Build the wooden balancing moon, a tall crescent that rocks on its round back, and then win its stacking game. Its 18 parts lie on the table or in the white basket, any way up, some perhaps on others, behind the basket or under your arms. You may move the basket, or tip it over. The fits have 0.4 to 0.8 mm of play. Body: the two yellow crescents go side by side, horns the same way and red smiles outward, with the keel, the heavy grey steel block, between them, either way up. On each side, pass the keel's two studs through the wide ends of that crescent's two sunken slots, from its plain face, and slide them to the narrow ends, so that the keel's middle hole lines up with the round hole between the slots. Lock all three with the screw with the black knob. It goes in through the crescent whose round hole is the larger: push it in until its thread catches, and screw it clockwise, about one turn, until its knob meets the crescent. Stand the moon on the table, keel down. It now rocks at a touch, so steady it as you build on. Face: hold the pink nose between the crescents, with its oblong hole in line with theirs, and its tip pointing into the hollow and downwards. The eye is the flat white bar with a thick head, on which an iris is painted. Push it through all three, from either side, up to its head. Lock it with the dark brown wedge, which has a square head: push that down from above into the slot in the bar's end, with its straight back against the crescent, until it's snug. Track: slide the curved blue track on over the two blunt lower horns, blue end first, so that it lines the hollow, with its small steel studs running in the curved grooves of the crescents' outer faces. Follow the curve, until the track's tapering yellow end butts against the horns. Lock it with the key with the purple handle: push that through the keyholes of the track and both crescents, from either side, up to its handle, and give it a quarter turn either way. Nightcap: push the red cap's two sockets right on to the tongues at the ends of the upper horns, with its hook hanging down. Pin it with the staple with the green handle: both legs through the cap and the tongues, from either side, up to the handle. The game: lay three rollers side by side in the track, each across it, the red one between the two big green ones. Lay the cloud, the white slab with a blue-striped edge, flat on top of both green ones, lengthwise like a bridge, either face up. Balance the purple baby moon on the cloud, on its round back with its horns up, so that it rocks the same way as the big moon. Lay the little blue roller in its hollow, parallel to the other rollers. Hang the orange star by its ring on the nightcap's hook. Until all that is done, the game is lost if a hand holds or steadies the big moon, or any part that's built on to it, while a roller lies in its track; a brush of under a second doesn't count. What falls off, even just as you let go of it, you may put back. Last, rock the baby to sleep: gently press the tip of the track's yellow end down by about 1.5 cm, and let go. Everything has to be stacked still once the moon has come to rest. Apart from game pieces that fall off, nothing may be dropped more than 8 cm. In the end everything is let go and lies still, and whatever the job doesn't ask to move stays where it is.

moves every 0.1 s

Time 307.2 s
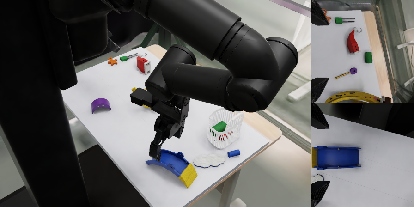C543 R512705411497600502557500582107e548589359 L463684529553582522539500408107e357600491

R501500502 L497500501
R502500502
R502500502
R502500503
R502500503
R503500503
R503500503
R503500503
R503500503
R503500503
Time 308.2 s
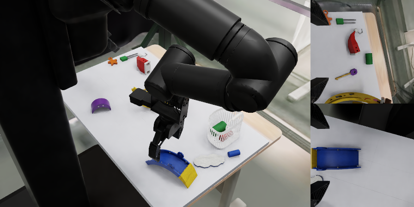C543 R512705411497600502557500582107e548589359 L462684529553582523540500408107e357600490

R503500503
R503499503
R502499503
R502499502
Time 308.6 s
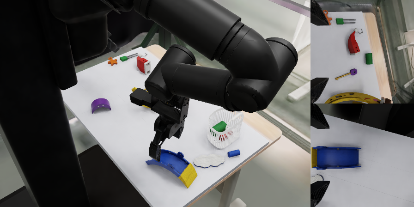C543 R512705411497600502557500582107e548589359 L462684529553582523540500408107e357600490

hold
hold
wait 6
R500507500500500500484
R500514501500500500484
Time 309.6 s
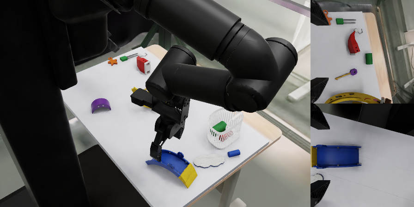C543 R513707412498600502557499582101e548590360 L462684529553582523540500408107e357600490

R499517500500500501474
R498517500500500501481
R499516500500500500489
R498514501
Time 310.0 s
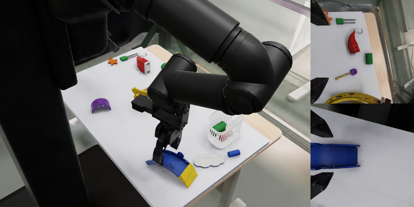C543 R513713412497600503557500582079e547593361 L462684529553582523540500408107e357600490

R498511500
R499506500
R498505500
R498507500
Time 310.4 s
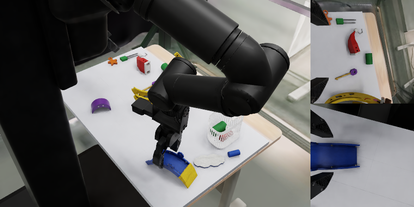C543 R513715412497600503557499582079e547594362 L462684529553582523540500408107e357600490

R498508500
R499508500
R499507500
R498505500
